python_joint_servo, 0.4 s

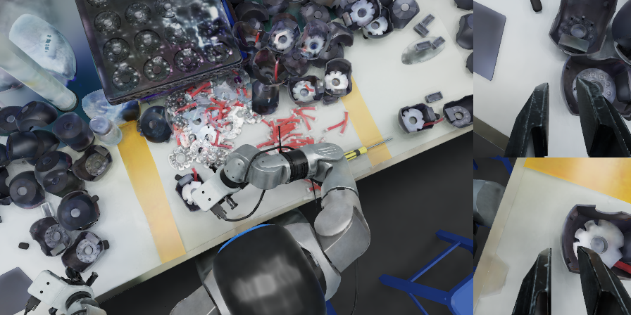R joints -44 -28 49 -31 2 62 62, 179 36 67, -15 59 -79, 97 23 -1, 18. L joints 40 57 48 -24 -87 49 23, 183 387 84, 63 31 -72, 45 -89 0, 18. Camera 102 8 958, 15 -8 -99, -47 -88 0
right.servo_j([-0.770, -0.483, 0.853, -0.546, 0.039, 1.088, 1.083])
right.gripper.move(0.018)
left.servo_j([0.696, 0.992, 0.834, -0.423, -1.517, 0.854, 0.402])
left.gripper.move(0.018)

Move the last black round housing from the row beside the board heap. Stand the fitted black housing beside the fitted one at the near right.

right.servo_j([-0.720, -0.376, 0.924, -0.473, 0.002, 1.095, 0.972])
left.servo_j([0.524, 0.948, 0.559, -0.278, -1.302, 0.716, 0.355])
